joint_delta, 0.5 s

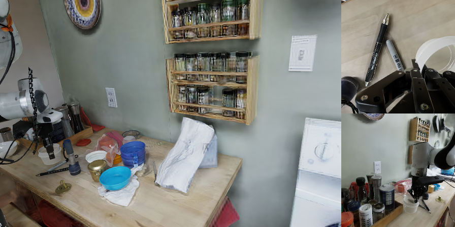R joints 4 12 36 -144 -17 154 75, 343 309 48, 0 0 -100, 38 93 0, 6. Camera -57 -631 517, 77 54 -34, 55 -83 -8

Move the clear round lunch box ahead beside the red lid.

R464496496555533444424495
